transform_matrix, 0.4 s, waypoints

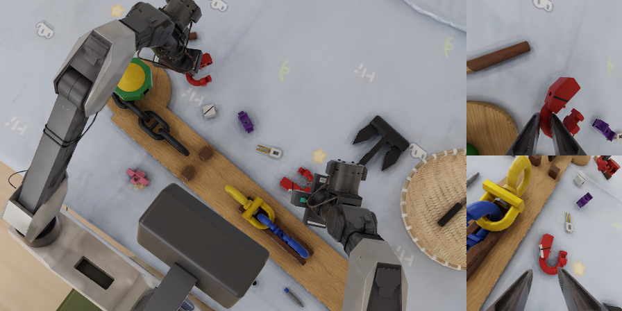R 366 -103 65, 15 34 -93, 89 36 27, 34. L 443 286 58, 10 -25 -96, 34 -90 26, 15. Camera 167 -38 1190, 15 11 -98, 58 -82 0
right matrix: -0.423 0.893 0.152 0.366 0.872 0.356 0.336 -0.103 0.246 0.274 -0.930 0.065; gripper: 0.034
left matrix: 0.934 0.345 0.096 0.443 0.358 -0.901 -0.246 0.286 0.002 0.264 -0.964 0.058; gripper: 0.015

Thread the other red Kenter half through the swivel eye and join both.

right matrix: -0.423 0.895 0.144 0.365 0.873 0.360 0.329 -0.098 0.243 0.265 -0.933 0.037; gripper: 0.035
left matrix: 0.935 0.342 0.092 0.443 0.355 -0.902 -0.248 0.286 -0.002 0.264 -0.964 0.058; gripper: 0.000
